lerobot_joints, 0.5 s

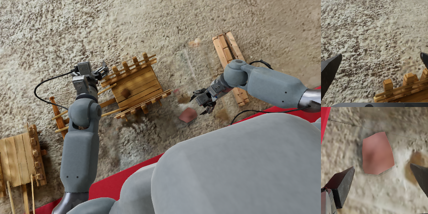R joints -48 40 -26 85 -9 4 -54, 261 -166 60, -14 48 -86, 96 29 1, 77. L joints 67 -61 -14 -102 -34 32 -14, 549 219 240, 82 -12 -57, -14 -99 1, 101. Camera 108 58 1191, 18 -6 -98, -31 -95 0
{"right_j1.pos": -48.4, "right_j2.pos": 40.4, "right_j3.pos": -25.9, "right_j4.pos": 85.3, "right_j5.pos": -9.2, "right_j6.pos": 3.7, "right_j7.pos": -54.0, "right_grip.pos": 76, "left_j1.pos": 67.0, "left_j2.pos": -61.0, "left_j3.pos": -13.9, "left_j4.pos": -102.2, "left_j5.pos": -33.9, "left_j6.pos": 32.0, "left_j7.pos": -13.6, "left_grip.pos": 100}

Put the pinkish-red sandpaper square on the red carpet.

{"right_j1.pos": -48.4, "right_j2.pos": 43.0, "right_j3.pos": -27.2, "right_j4.pos": 82.5, "right_j5.pos": -11.2, "right_j6.pos": 4.9, "right_j7.pos": -52.9, "right_grip.pos": 76, "left_j1.pos": 67.0, "left_j2.pos": -61.0, "left_j3.pos": -13.9, "left_j4.pos": -102.2, "left_j5.pos": -33.9, "left_j6.pos": 32.0, "left_j7.pos": -13.6, "left_grip.pos": 100}
